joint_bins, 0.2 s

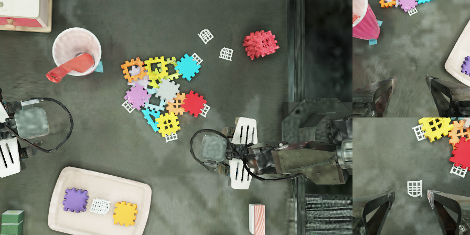R joints 9 -12 60 -10 25 26, -28 -209 42, 3 30 -95, 99 -12 -1, 51. L joints -2 -24 56 12 37 -28, 20 204 105, 11 -37 -92, -95 -30 1, 51. Camera 13 3 840, 4 -13 -99, 0 -99 13

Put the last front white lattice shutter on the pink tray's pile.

126 126 132 129 124 123 254 128 128 128 128 128 128 255
